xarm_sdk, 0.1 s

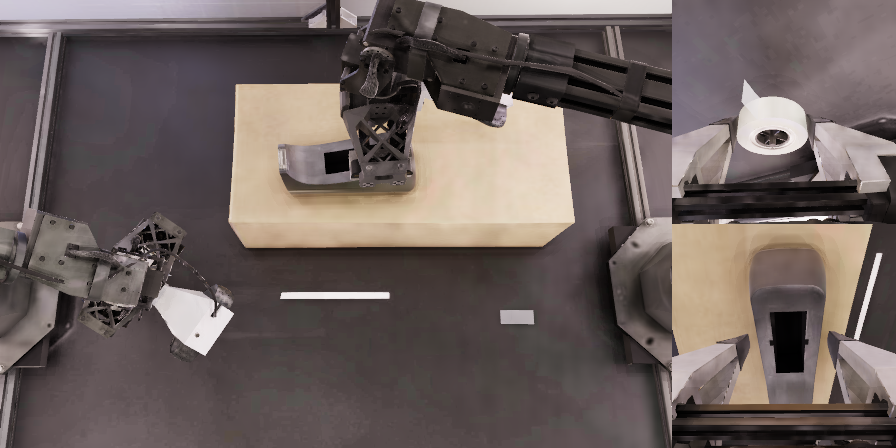R 136 -38 205, -1 0 -100, -100 -6 1, 60. L 30 255 50, 24 26 -93, -83 56 -6, 51. Camera -135 -5 815, 28 1 -96, -1 -100 -1
right.set_servo_cartesian([135.5, -38.4, 205.4, 179.6, 0.1, -86.6])
right.set_gripper_position(836)
left.set_servo_cartesian([30.5, 254.9, 50.3, -176.4, 20.5, -122.6])
left.set_gripper_position(711)

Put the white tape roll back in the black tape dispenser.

right.set_servo_cartesian([138.5, -66.0, 237.7, 180.2, 1.0, -86.4])
right.set_gripper_position(850)
left.set_servo_cartesian([31.2, 233.2, 92.9, -169.7, 14.5, -113.2])
left.set_gripper_position(561)
